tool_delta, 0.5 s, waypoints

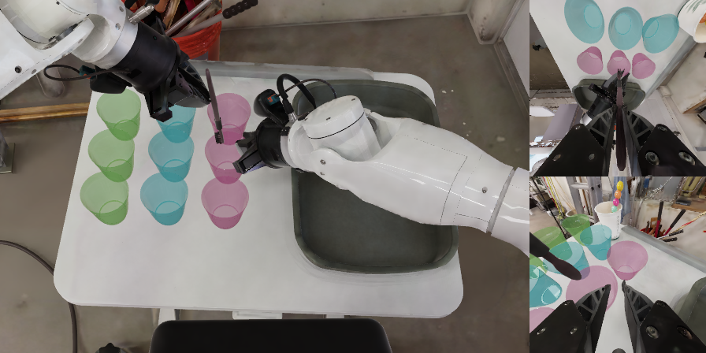R -14 788 523, -51 71 48, 73 7 68, 17. L -62 626 489, 60 79 12, -14 -4 99, 12. Camera 858, 2 87 50, 100 -3 0

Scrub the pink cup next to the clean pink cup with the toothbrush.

R535480438500502501501 L498500499500500500488
